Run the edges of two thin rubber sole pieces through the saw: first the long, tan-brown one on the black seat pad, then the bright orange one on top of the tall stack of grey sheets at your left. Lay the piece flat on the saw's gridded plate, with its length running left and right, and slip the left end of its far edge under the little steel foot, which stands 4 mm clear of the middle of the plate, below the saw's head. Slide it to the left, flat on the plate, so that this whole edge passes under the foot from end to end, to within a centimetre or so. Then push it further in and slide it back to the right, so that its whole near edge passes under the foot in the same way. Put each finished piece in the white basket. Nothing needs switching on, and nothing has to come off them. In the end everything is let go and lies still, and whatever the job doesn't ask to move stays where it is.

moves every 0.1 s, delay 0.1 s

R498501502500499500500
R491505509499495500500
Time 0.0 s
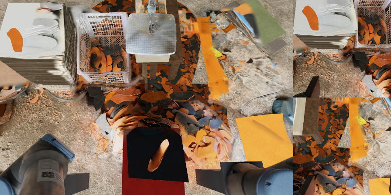C569 R606590331499588547600499505088 L384588323496588548600501506088

R480512519498490500500
R470520530496485499500
R461526537496481499500
R453533544496476500500
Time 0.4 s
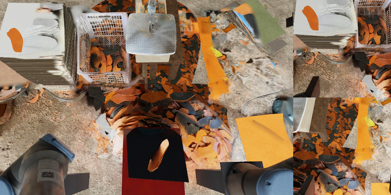C569 R599595339493590543598499519088 L384588323496588548600501506088

R446540547496472501500
R443548549497470501500
R440555549498468502500
R439561547499467503500
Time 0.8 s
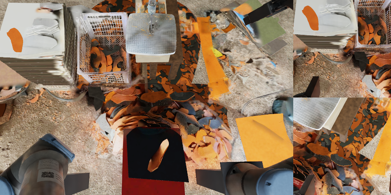C569 R579610356478591534586501552088 L384588323496588548600501506088

R439568543499466505500
R442571538501466506500
R445573532502467507500
R450573525503469507500
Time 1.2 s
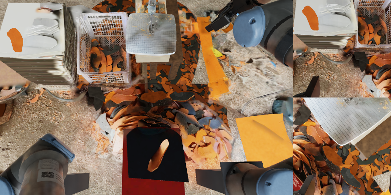C569 R558635371460589521556506583088 L384588323496588548600501506088

R454571519504471508500
R459568512505473508500
R466562508505476508500
R472554503505480508500
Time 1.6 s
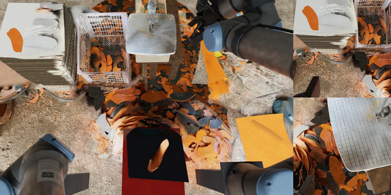C569 R541660378446584508522505597088 L384588323496588548600501506088

R478544501504484507500
R485533499503488505500
R491522499502493503500
R496509500501497501500
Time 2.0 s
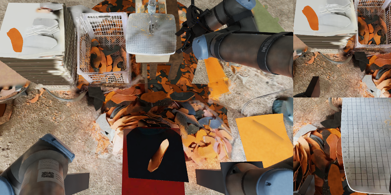C569 R534676378439579501503501600088 L384588323496588548600501506088

R498503500
hold
hold
hold
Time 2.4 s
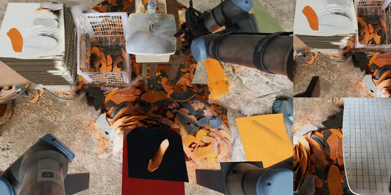C569 R533677378439579500501500600088 L384588323496588548600501506088

hold
L501501501500501500500
L503504505499505501500
L507510511498510503500
L512516517497516504500
L518521522497521506500
L524526526497527506500
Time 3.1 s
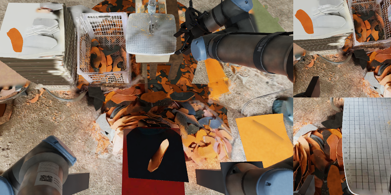C569 R533677378439579500501500600088 L387592327500589546600505491088

L531533530496532508500
L539539532496536509500
L549544533496539510500
L558549531497543510500
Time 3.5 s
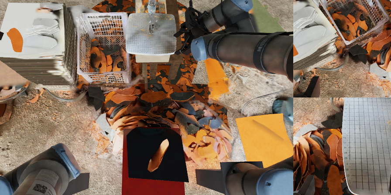C569 R533677378439579500501500600088 L399604338508591540587513452088

L567555527497546511500
L577560521497549511500
L586564514498551512500
L592568505498553511500
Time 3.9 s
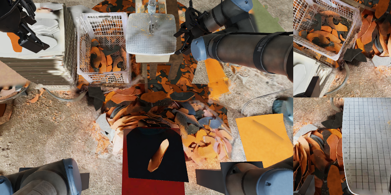C569 R533677378439579500501500600088 L425625347516594529542520412088

L596571493499554511500
L599573481499555511500
L599574468501555511500
L597575456501555510500
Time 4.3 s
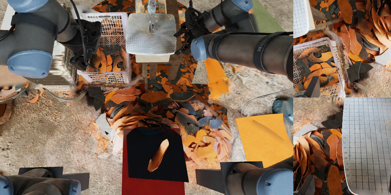C569 R533677378439579500501500600088 L460650344518597516473520406088

L591574445501555509500
L584572435500554509500
L574570428501553508500
L564566423501550508500
